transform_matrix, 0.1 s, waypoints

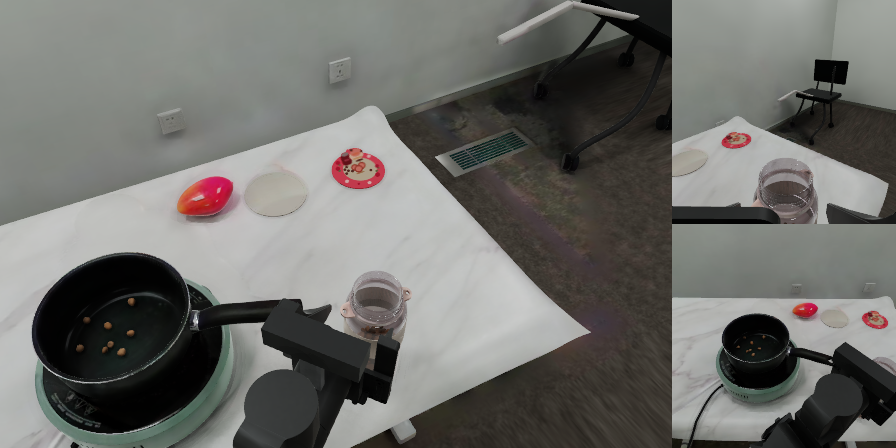R 256 78 209, 95 32 -3, 32 -95 -1, 74. Camera 1 -122 745, 49 45 -74, 67 -74 0
matrix: 0.026 0.320 0.947 0.256 0.003 -0.947 0.320 0.078 1.000 -0.006 -0.026 0.209; gripper: 0.074

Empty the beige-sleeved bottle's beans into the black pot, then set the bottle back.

matrix: 0.026 0.317 0.948 0.256 0.015 -0.949 0.316 0.077 1.000 0.006 -0.029 0.214
